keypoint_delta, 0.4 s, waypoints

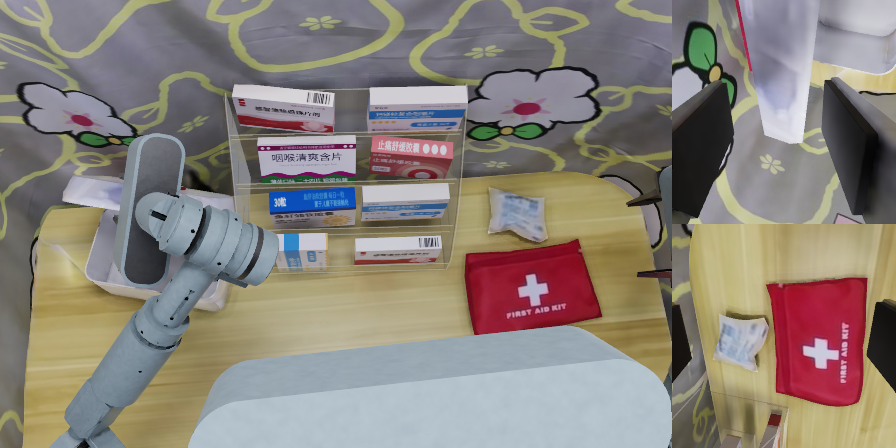R 414 816 272, -2 98 22, 9 22 -97, 88. L -262 762 306, -43 81 40, -16 37 -91, 46. Camera 1020, 0 94 34, 100 0 0

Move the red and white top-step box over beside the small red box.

R500500500501500495500499504 L557450544570511545598504520
